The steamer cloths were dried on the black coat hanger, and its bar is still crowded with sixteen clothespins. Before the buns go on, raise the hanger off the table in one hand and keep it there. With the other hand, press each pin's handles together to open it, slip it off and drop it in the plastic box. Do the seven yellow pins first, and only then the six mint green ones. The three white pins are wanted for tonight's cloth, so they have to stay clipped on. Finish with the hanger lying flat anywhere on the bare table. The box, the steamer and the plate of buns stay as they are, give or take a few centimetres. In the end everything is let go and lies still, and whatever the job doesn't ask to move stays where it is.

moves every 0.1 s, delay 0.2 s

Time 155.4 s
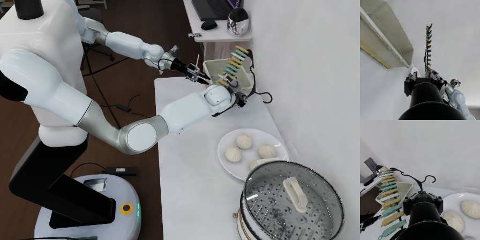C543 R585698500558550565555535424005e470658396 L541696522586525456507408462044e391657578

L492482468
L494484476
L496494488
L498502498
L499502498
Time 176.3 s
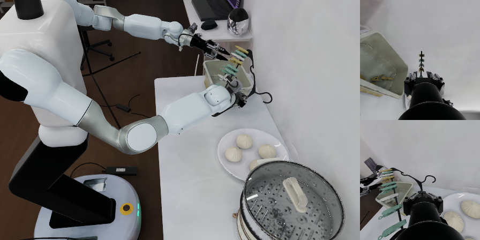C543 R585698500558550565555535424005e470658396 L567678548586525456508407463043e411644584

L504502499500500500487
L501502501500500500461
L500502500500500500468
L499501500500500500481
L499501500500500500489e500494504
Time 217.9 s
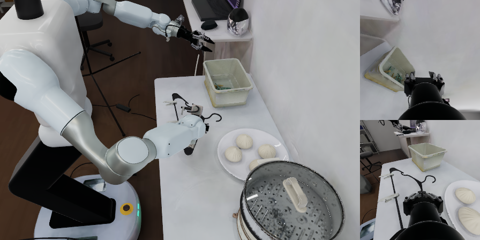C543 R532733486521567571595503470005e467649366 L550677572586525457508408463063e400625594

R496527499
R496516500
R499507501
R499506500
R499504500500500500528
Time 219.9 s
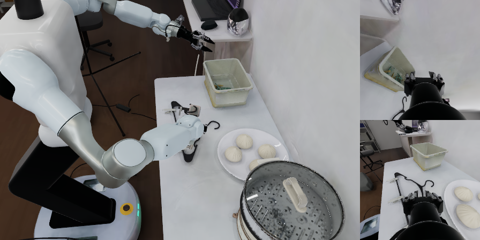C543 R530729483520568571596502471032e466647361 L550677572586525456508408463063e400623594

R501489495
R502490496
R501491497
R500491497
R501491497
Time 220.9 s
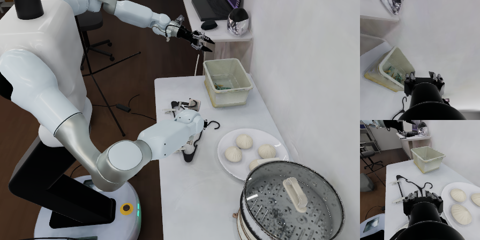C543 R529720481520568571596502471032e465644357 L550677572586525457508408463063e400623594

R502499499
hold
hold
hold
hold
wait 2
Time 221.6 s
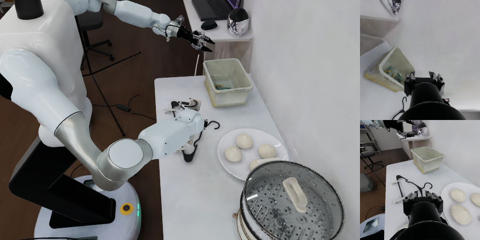C543 R530720480520568571596502471032e465642357 L550677572586525457508408463063e400623594

hold
hold
hold
hold
hold
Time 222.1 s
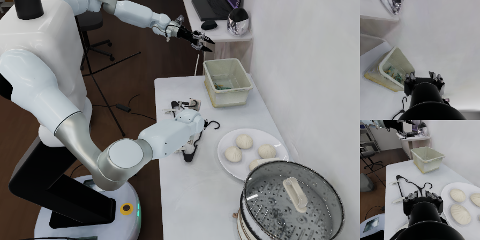C543 R530720480520568571596502471032e465642357 L550677572586525457508408463063e400623594

hold
hold
hold
hold
hold
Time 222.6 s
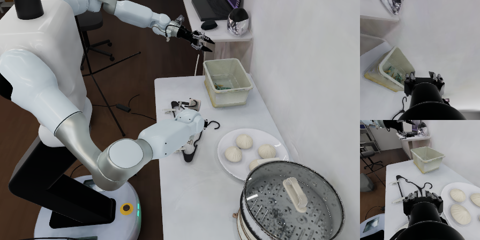C543 R530720480520568571596502471032e465642357 L550677572586525457508408463063e400623594

hold
hold
hold
hold
hold
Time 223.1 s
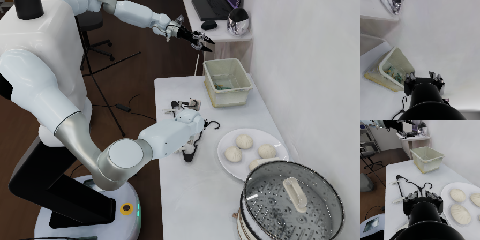C543 R530720480520568571596502471032e465642357 L550677572586525457508408463063e400623594

done
